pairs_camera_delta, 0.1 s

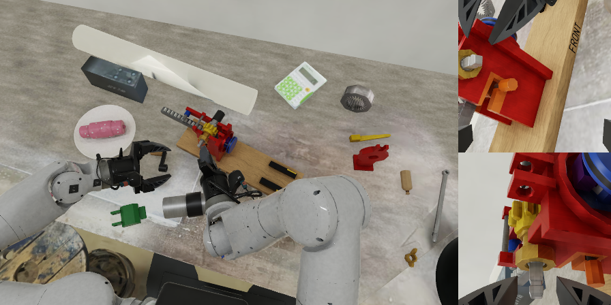R -70 3 893, -25 -78 57, 28 51 82, 25. L -178 31 913, 83 -14 54, -8 92 37, 88. Camera 965, 0 -39 -92

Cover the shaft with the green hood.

R: position x=+0 y=+0 z=+0 grip=+1 | L: position x=-40 y=+37 z=-3 rotation rx=-12.7 ry=-5.8 rz=-4.0 grip=-6
